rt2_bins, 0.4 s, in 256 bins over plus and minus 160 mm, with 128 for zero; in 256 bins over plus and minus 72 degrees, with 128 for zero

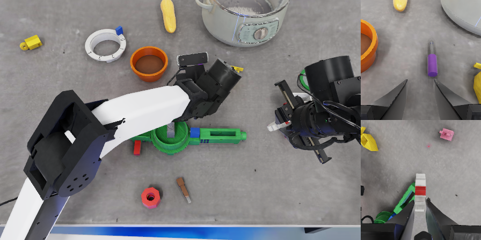R 286 -207 159, 37 16 -91, -76 -51 -40, 11. L 466 -38 67, 79 6 -61, 14 -99 9, 30. Camera 4 -1 706, 46 0 -89, 3 -100 2

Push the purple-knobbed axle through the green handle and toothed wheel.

0 128 128 127 128 128 128 255 134 119 120 132 127 125 169
